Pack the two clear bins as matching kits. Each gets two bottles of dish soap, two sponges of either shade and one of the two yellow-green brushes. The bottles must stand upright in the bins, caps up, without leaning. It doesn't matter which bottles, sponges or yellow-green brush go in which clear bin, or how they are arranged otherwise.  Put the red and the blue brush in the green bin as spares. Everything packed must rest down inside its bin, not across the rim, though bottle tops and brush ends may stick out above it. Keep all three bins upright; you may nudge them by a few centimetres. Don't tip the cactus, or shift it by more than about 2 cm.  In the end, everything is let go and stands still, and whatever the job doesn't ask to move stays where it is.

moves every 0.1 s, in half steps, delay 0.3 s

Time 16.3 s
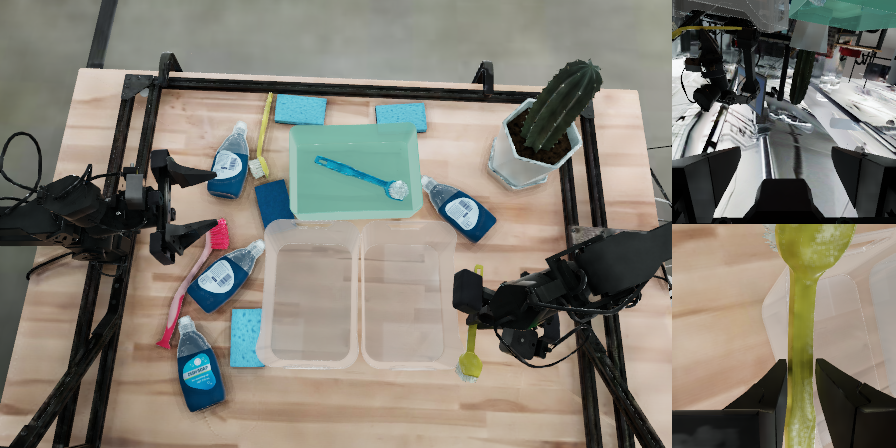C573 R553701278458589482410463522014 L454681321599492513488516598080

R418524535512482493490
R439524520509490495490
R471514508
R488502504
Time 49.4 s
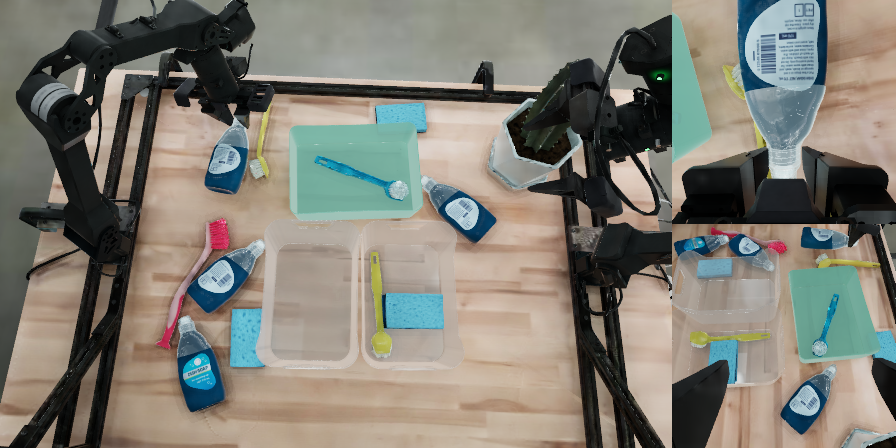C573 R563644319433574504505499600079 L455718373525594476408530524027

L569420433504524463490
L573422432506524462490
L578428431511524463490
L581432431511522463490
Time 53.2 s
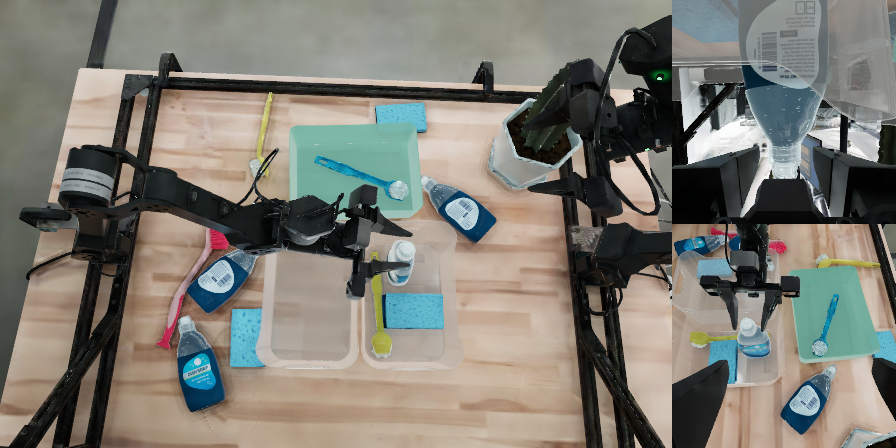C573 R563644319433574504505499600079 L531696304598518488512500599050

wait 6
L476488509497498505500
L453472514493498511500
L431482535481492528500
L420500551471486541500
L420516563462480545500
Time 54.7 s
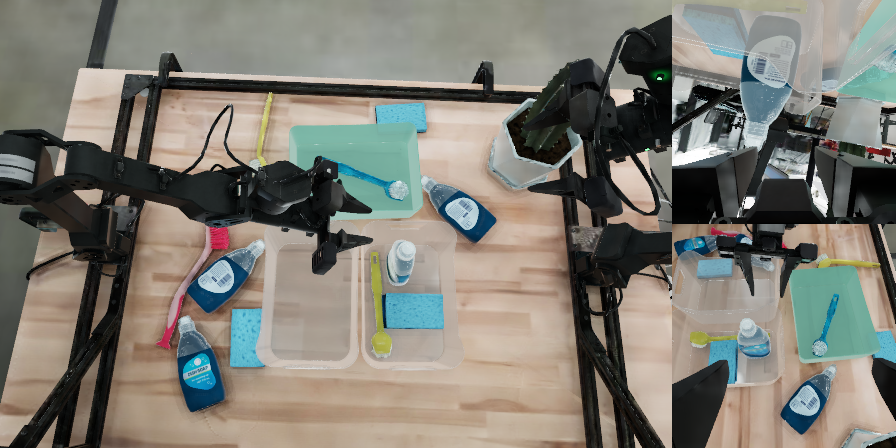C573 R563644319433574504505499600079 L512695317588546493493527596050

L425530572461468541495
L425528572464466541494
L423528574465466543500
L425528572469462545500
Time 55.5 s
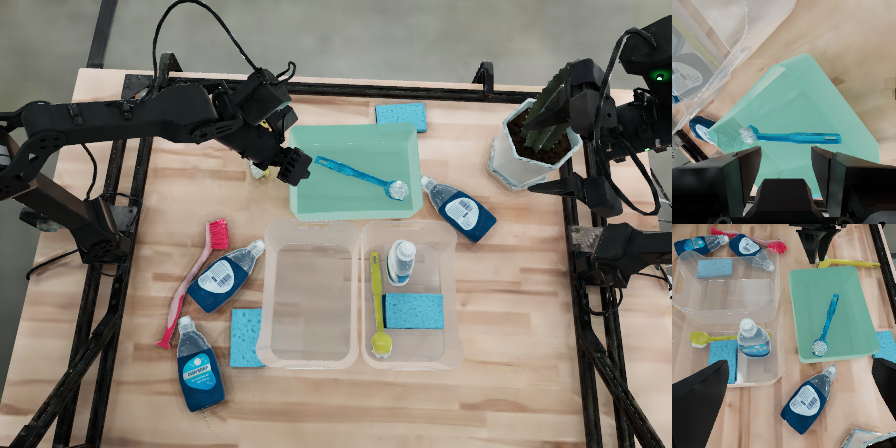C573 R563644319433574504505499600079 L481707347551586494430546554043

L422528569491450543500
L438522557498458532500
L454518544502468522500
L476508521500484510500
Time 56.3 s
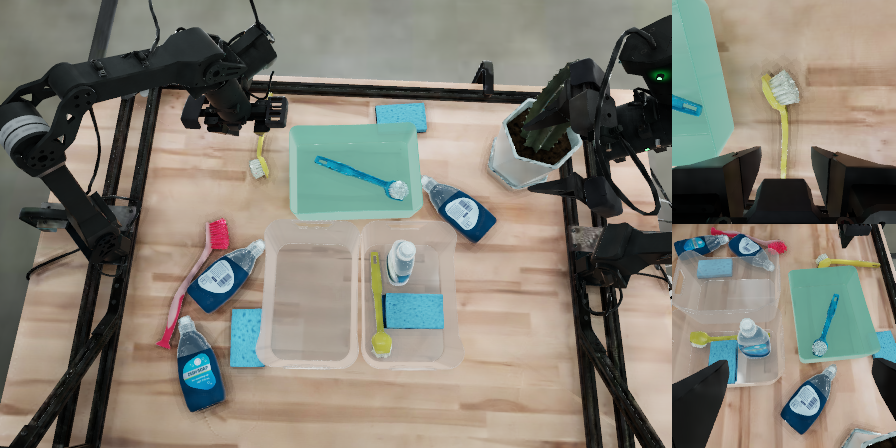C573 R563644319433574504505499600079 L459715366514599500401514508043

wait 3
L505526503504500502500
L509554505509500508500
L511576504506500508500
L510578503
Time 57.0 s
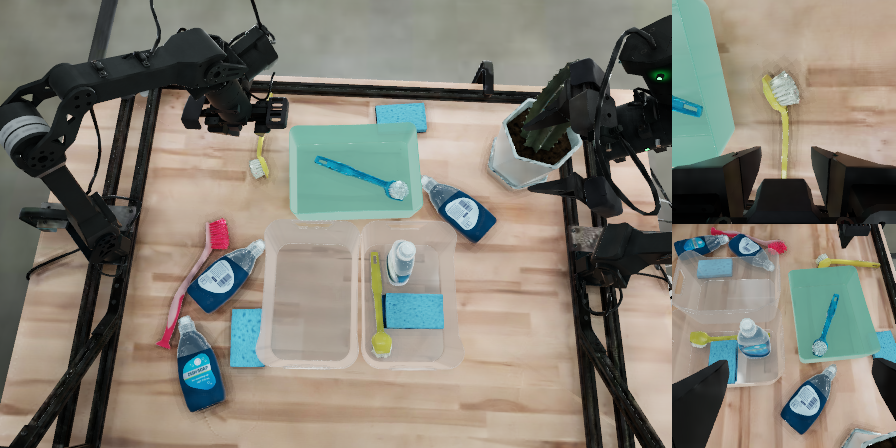C573 R563644319433574504505499600079 L459716366514599502401514508043

L504560502
L502540499
L503520500502500499473
L502510499501500502473
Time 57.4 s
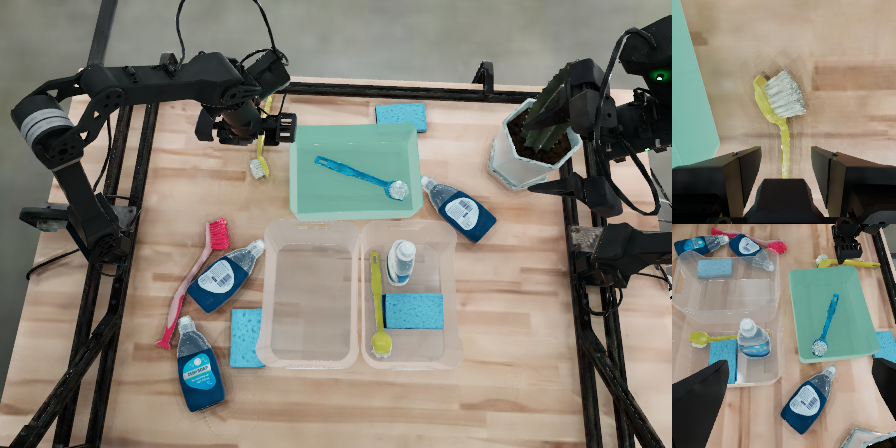C573 R563644319433574504505499600079 L461730367510599505401510508043

L500504500501500502468
L500500500500500500482
L500500500500500500492
L500500500500500500493
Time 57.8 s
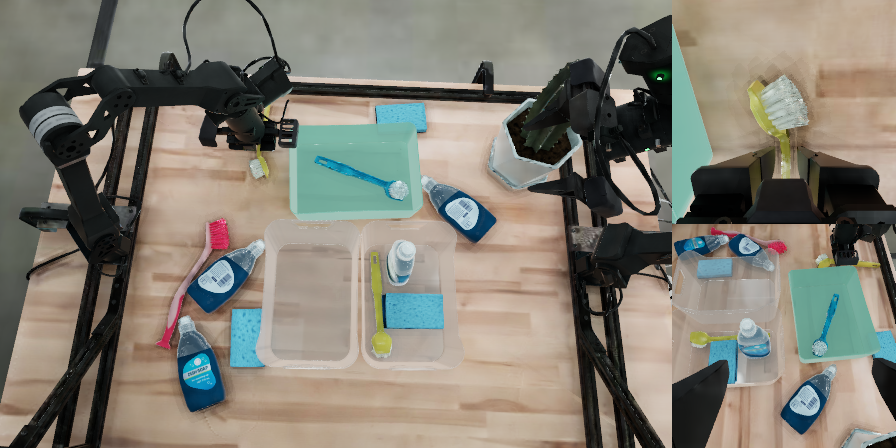C573 R563644319433574504505499600079 L461732367510599506401510509009

L499500498500500500493
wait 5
L503478488499500498493
L506454472498500497493
L517430441497500490493
L523420413494500487493
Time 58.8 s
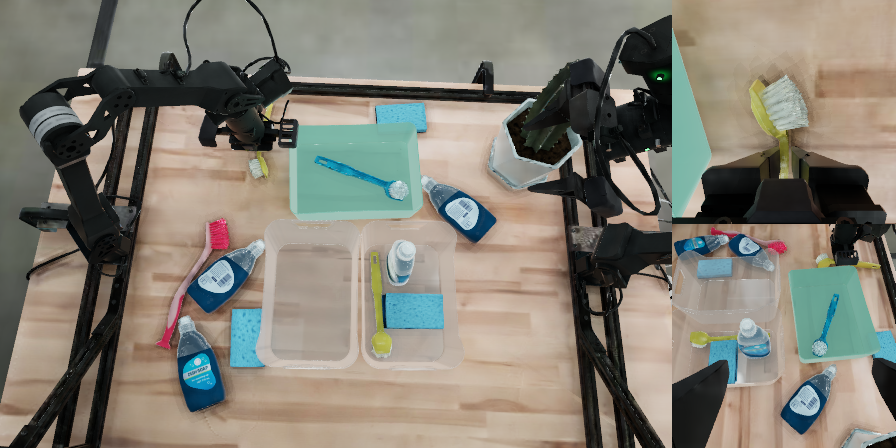C573 R563644319433574504505499600079 L461731366510599506401510508008

L524416402490502485493
L521414401488502484493
L522418399488502484493
L527424392489502486493
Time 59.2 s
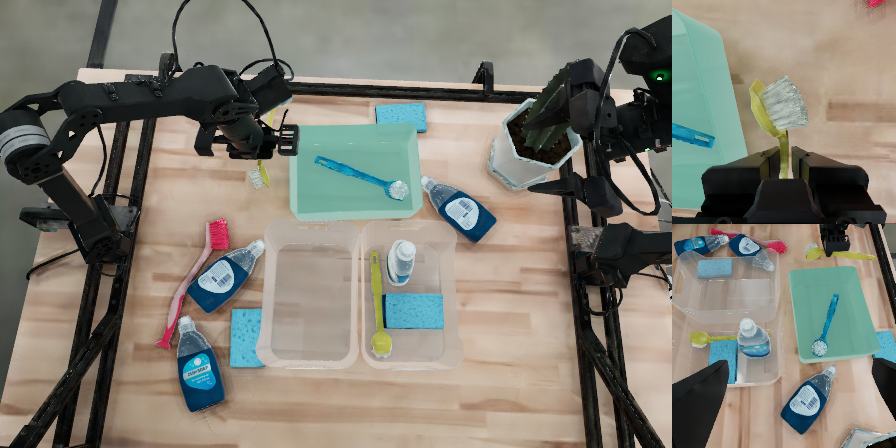C573 R563644319433574504505499600079 L465716351517598502402517508008

L533448384495500491493
L538464378
L543482374504500499493
L547490376507498499493
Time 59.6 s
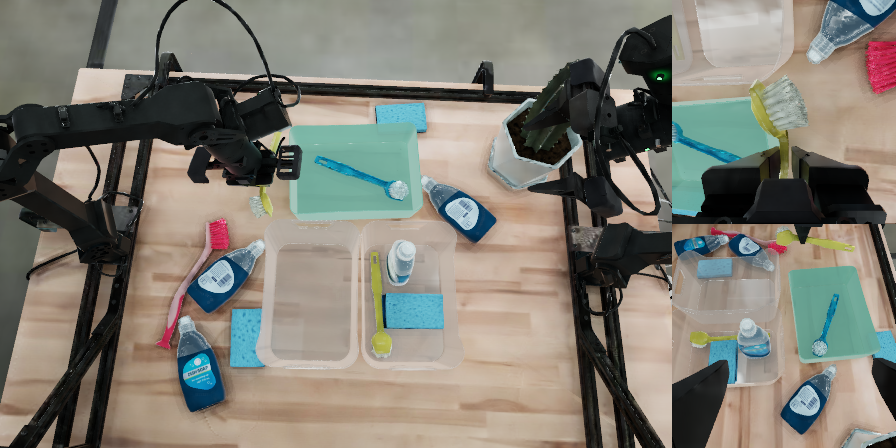C573 R563644319433574504505499600079 L471702330527596495404527508008

L553496377
L557496378500498500493
L560506389496498501493
L559514397491498502493
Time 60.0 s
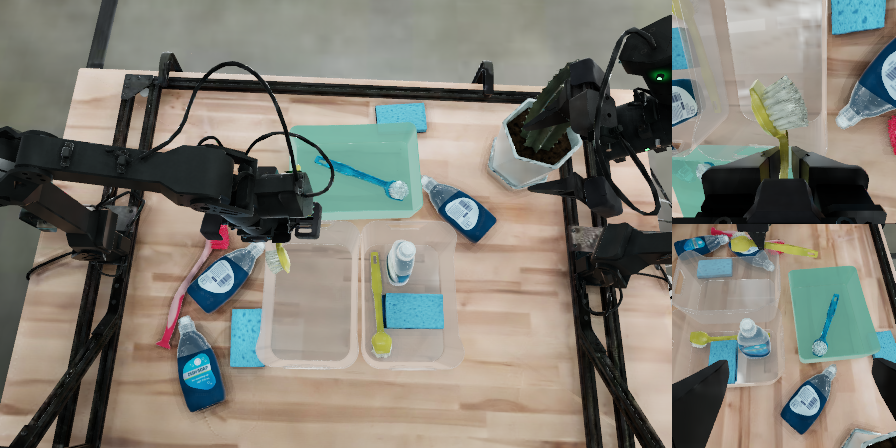C573 R563644319433574504505499600079 L480699305527596500404527508008

L549528423490498500493
L538536445490500500493
L519524475
L507508492
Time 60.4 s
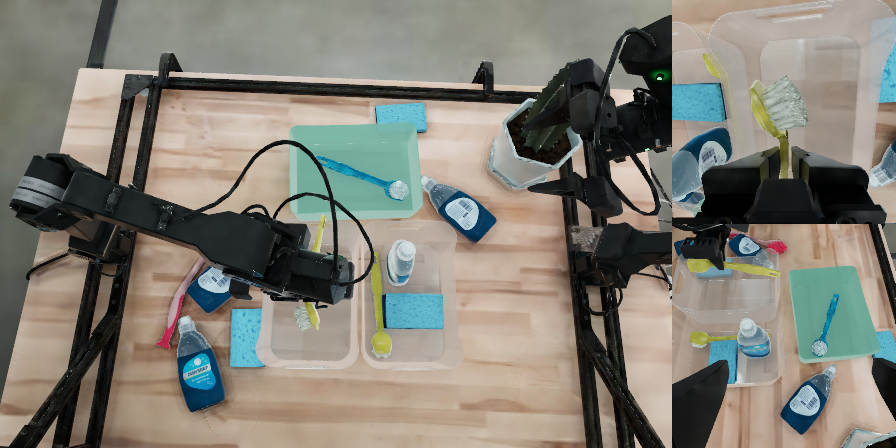C573 R563644319433574504505499600079 L491702285526597496404526506008

hold
hold
hold
hold
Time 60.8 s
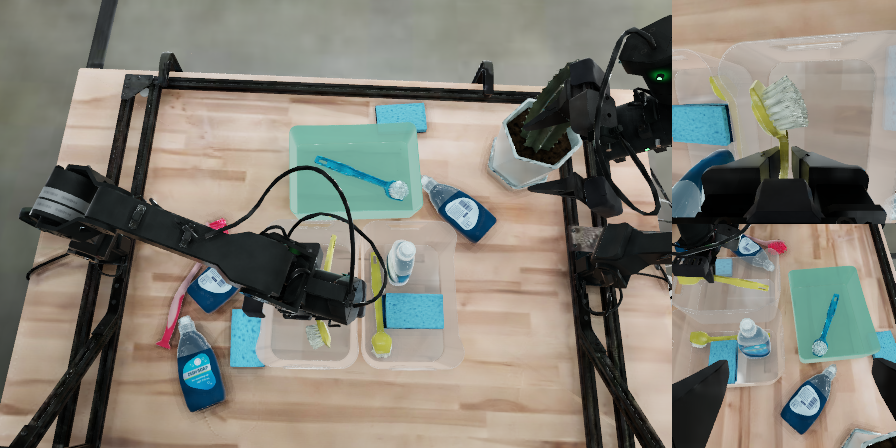C573 R563644319433574504505499600079 L494706282525597494404526506008

L507524499
L513548497
L518570496
L518576496
L518574496
L518568496
L513550497
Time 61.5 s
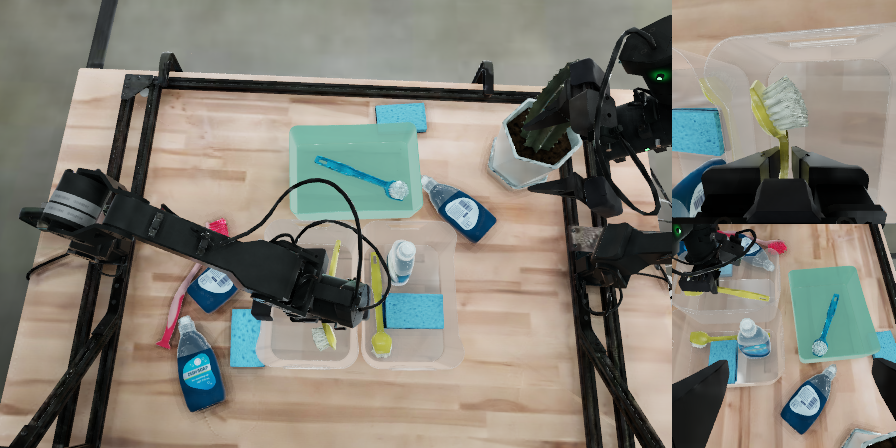C573 R563644319433574504505499600079 L497717281526596494404526505008

L509536498
L503518500501500502517
L500508500501500502518
L499502498500500500514
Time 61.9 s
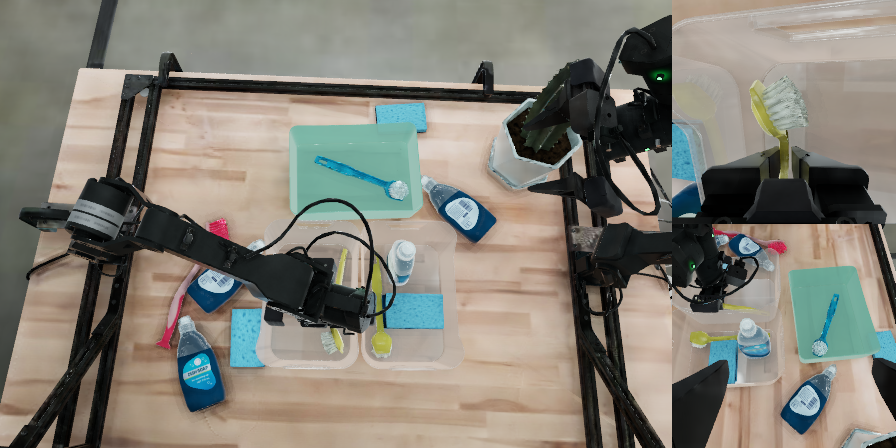C573 R563644319433574504505499600079 L500728281526596494404526505008

hold
hold
hold
hold
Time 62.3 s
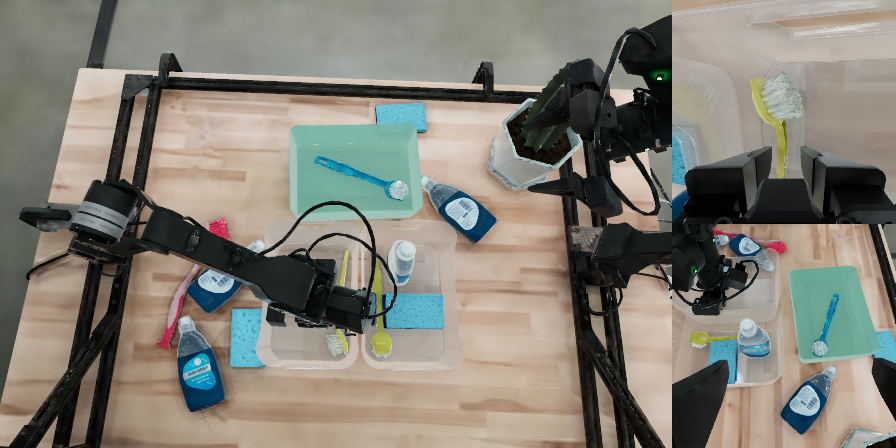C573 R563644319433574504505499600079 L500729281525597494403525505025

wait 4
R485500532 L495474509
R470500565 L490448516502502499500
R454500603 L490426551505510493500
R443498627 L492420583507516489500
R448498615 L505420609513520487500
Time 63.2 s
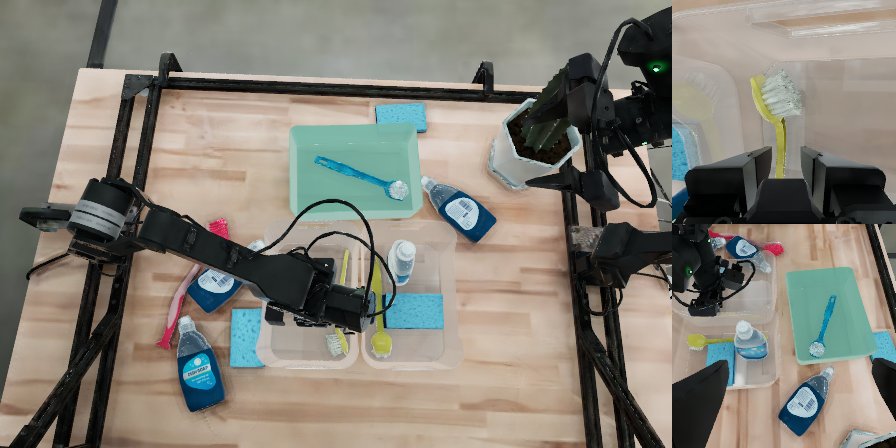C573 R560644325433574505506499600079 L498724282525597494403526505025

R458498592501498502500 L512424615516522488500
R479498547 L524430617518526488500
R494500515 L531434616521528491500
L534458624522528495488
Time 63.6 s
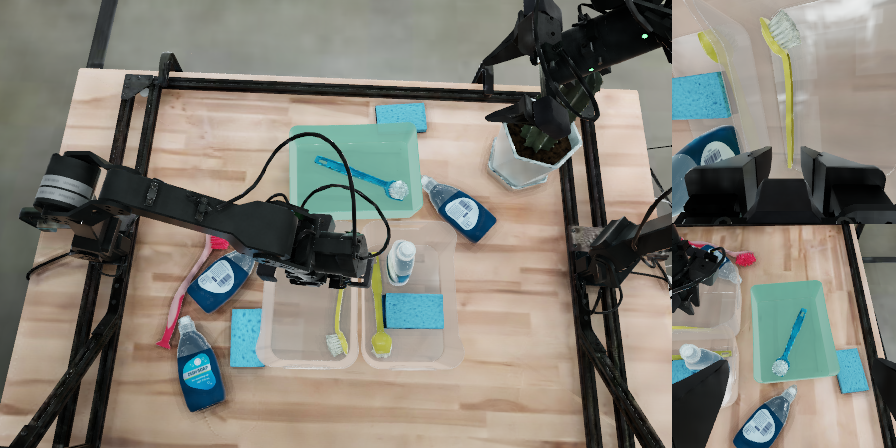C573 R550644348433574504506500600079 L499708301533594497408533520025

L535482631519528498488
L534508634516528500488
L534518634514526499494
L533522632515528496500
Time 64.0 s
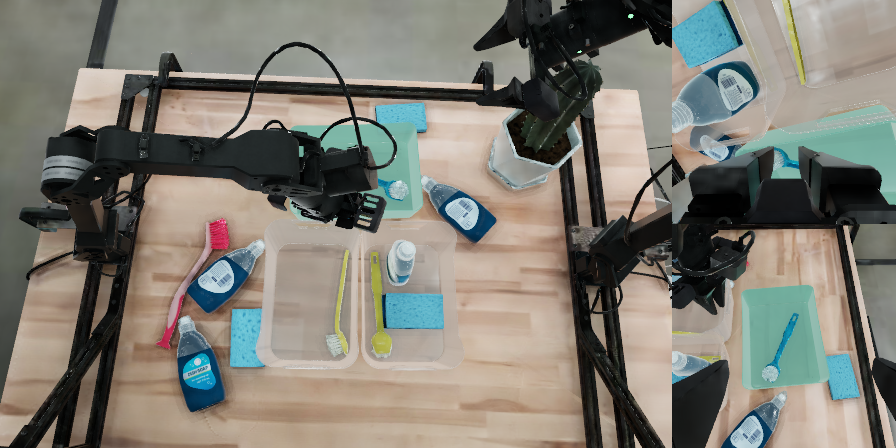C573 R549644350433574504505499600079 L506699327537593503415533542014

L530526632512528493500
L529530630513530490500
L528534628513530487500
L529538627513528484500
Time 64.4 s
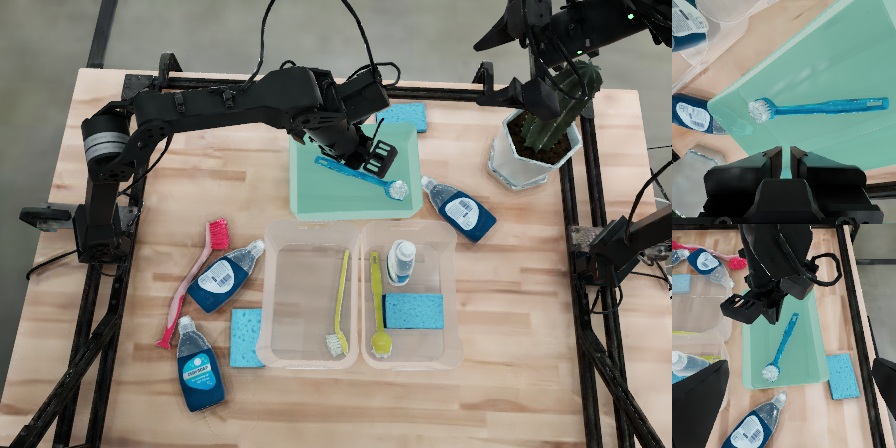C573 R550644350433574504505499600079 L513703354540592503426530560006

L528542626513528484500
L524540601510522487500
L520536576508516491500
L511522537505508496500
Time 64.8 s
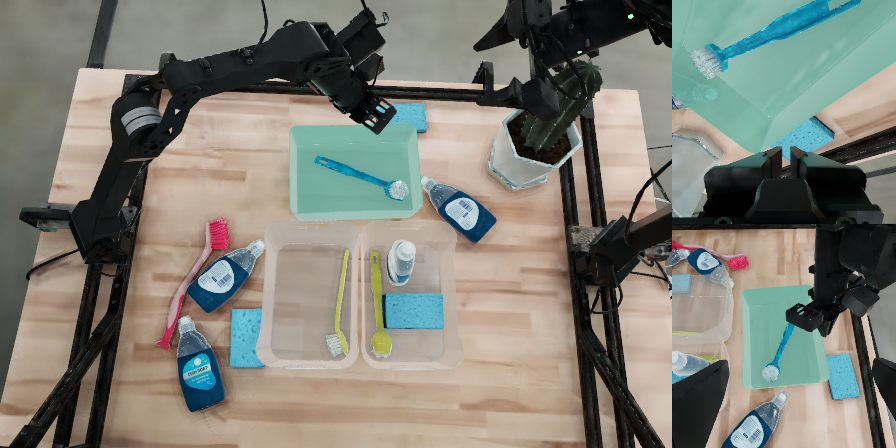C573 R550644350433574504505499600079 L518711379550587501442532575006

L504506512
hold
hold
hold
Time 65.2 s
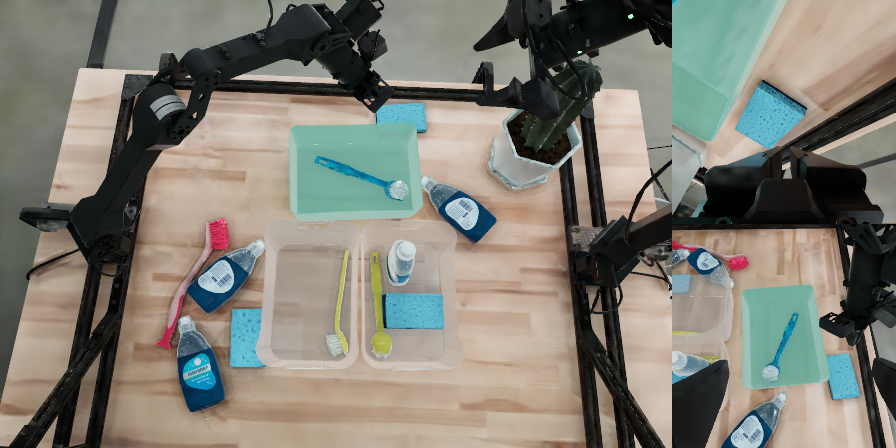C573 R550644350433574504505499600079 L521717389553585501450531581006

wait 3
L509522498502510499500
L518544496505518496500
L526560494505516496500
L531566494502508499500
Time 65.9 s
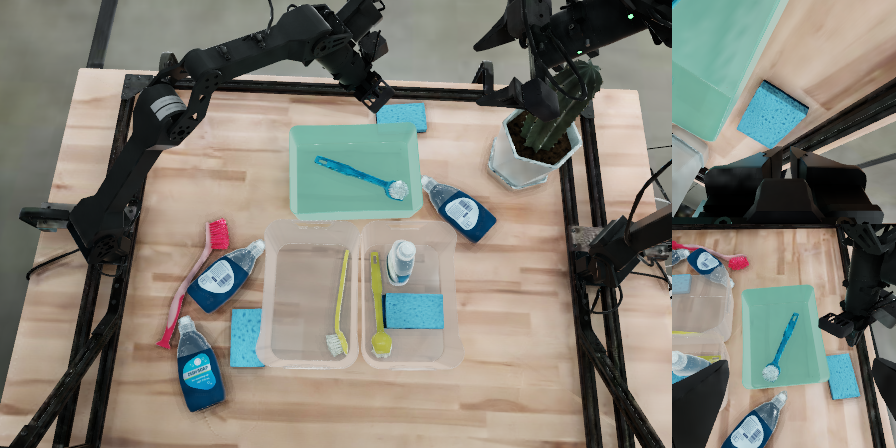C573 R550644350433574504505499600079 L521717389553584500451531581006

L526550494
L519534498
L488514502
L461506503
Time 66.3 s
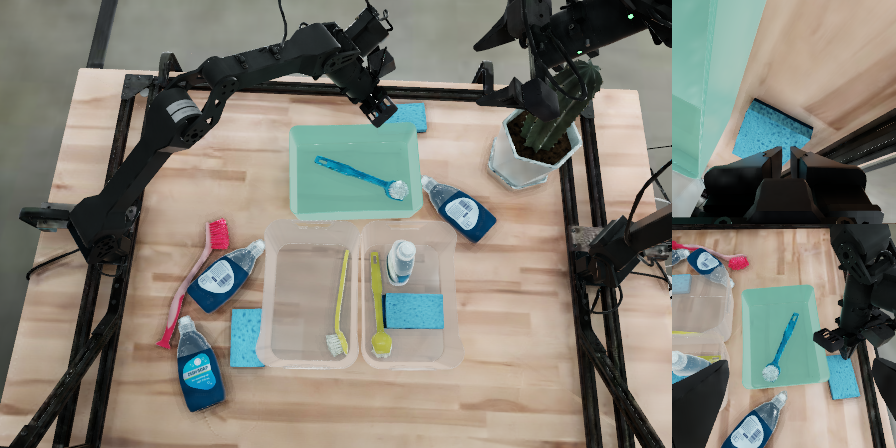C573 R550644350433574504505499600079 L526730387554584497458530586006

L441504503
L431504503
L428504503
L430506502
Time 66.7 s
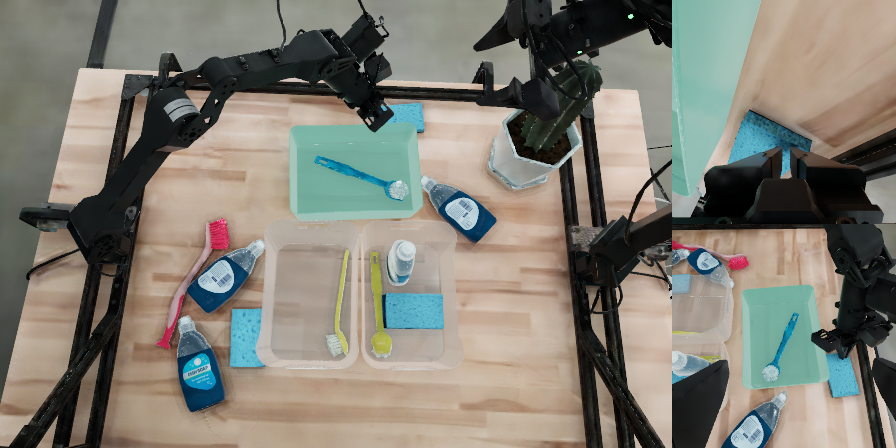C573 R550644350433574504505499600079 L521731388555584497458530586006

L430506502
L430504502
L429504500
L429506500
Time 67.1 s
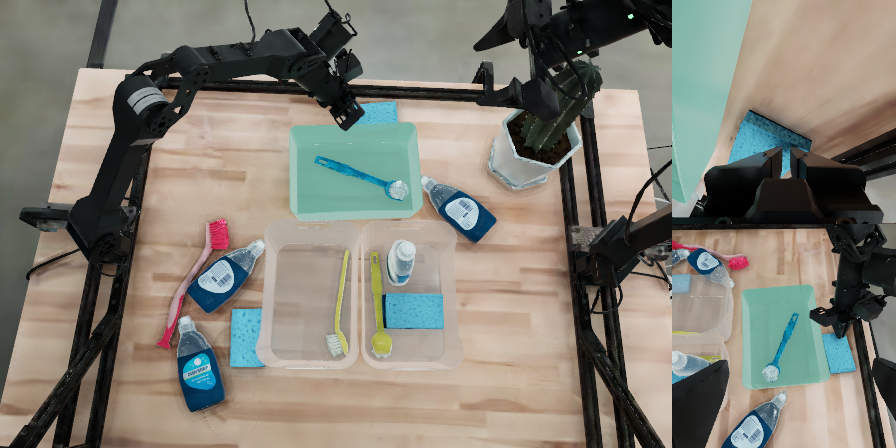C573 R550644350433574504505499600079 L507731388555583497458531586006

L430504499
L429504498
L429504498501500502500
L430504499
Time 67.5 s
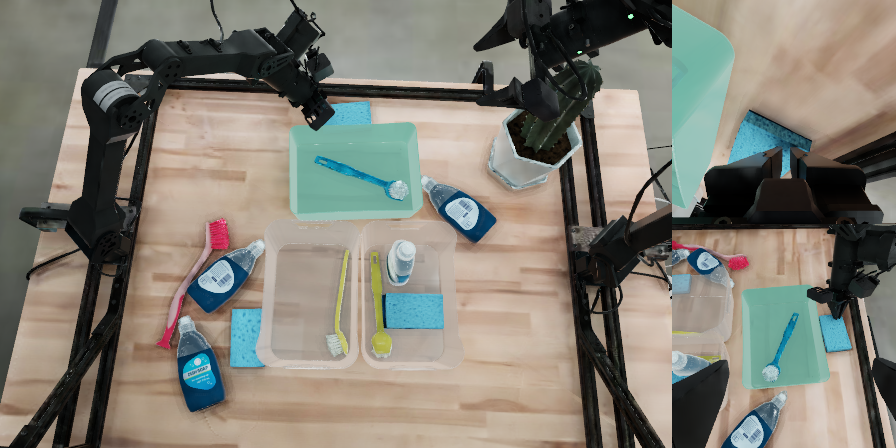C573 R550644350433574504505499600079 L493731388555583497458531586006

L432502498
L429504498
L432504495
L435504495
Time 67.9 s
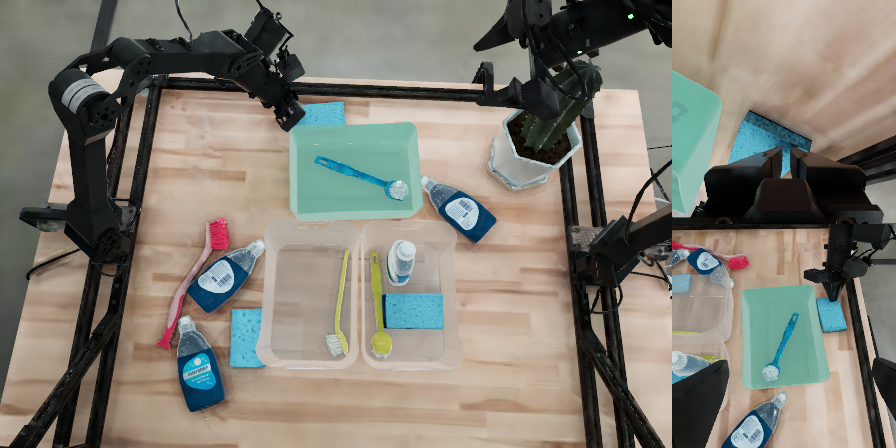C573 R550644350433574504505499600079 L479731388555583498458530586006

L463502496
L489502499
hold
hold
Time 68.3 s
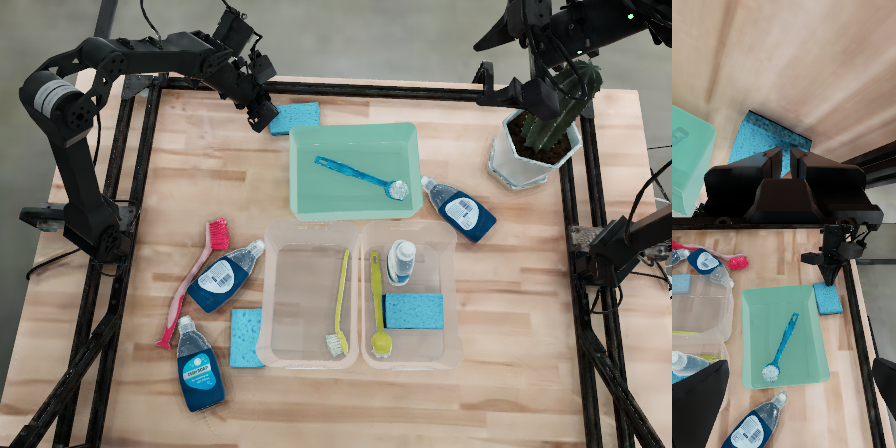C573 R550644350433574504505499600079 L468731387555583498458530586006

hold
L493486501501500502500
L486470501504502502500
L492466496513516513518
L501470492521528527518
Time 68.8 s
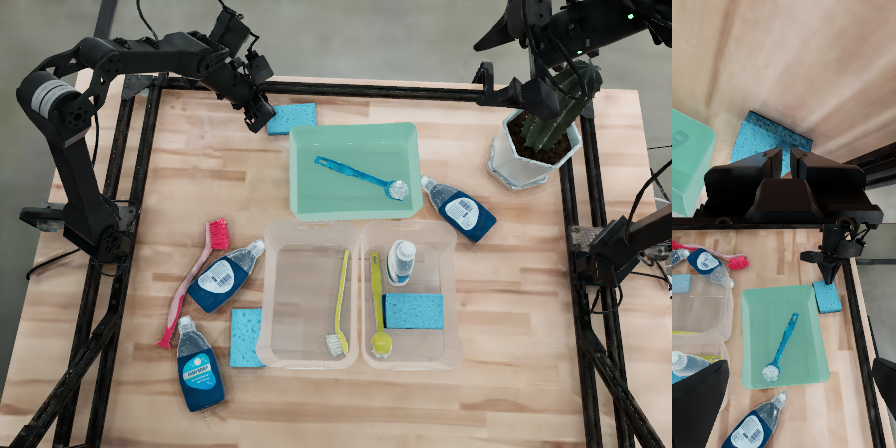C573 R550644350433574504505499600079 L468730387555583498458530586006

L507480487525544541540
L506488482526554549540
L504498486518544539540
L503508490508528527527
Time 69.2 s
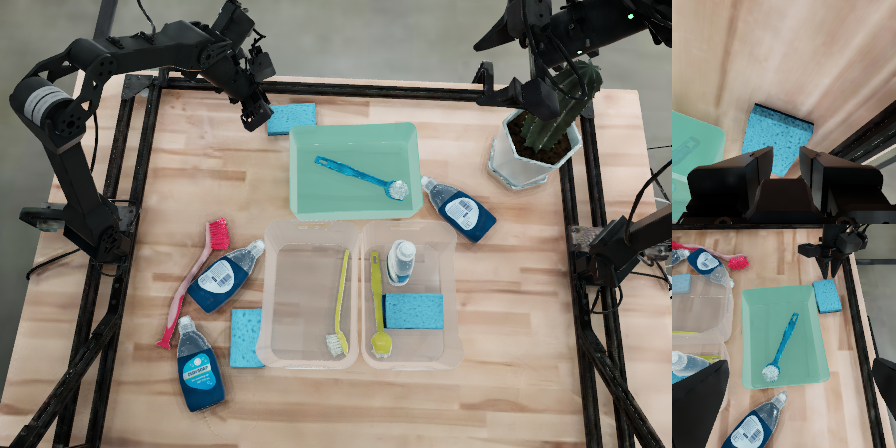C573 R550644350433574504505499600079 L468724386541591500471513595034

L500508497502510512514
L500502500500504503505
hold
hold
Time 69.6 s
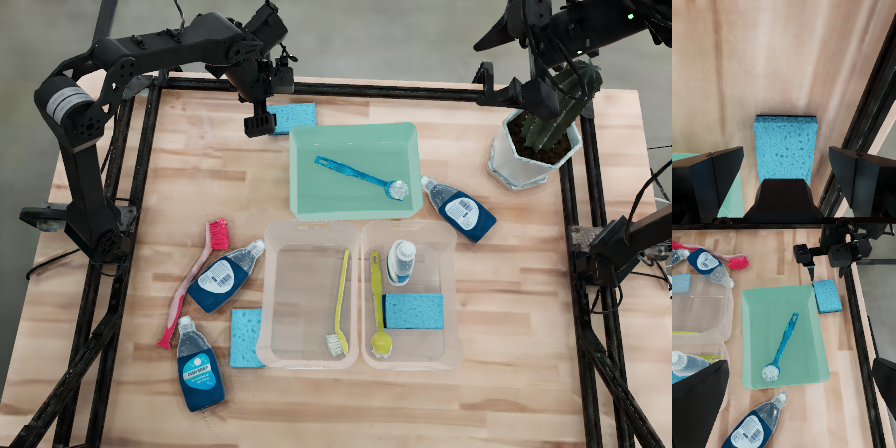C573 R550644350433574504505499600079 L468725383521598500492502600079

hold
hold
L507520499
L513538500502498499500
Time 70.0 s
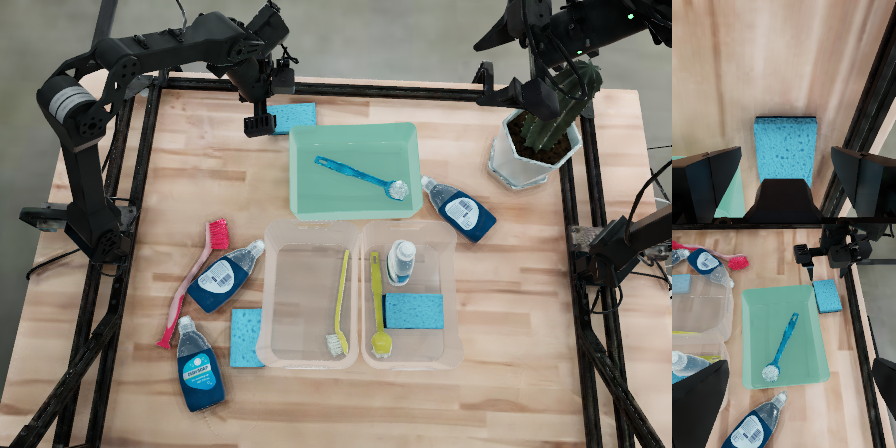C573 R550644350433574504505499600079 L468725384521598499493502600079

L512540498
L507532499
L502516499498500501460
L499506498498500501460
L498500501500500500460
